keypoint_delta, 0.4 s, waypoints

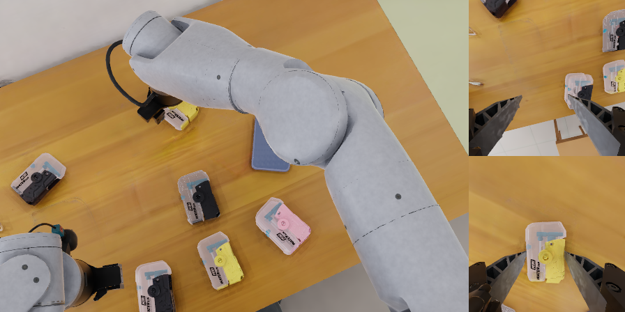R -120 966 370, -3 100 3, 65 0 76, 58. L -231 870 22, 0 100 0, 99 0 16, 78. Camera 987, 0 96 27, 100 0 0

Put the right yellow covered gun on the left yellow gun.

R501495499528500530475500468 L500500500505500501496500499
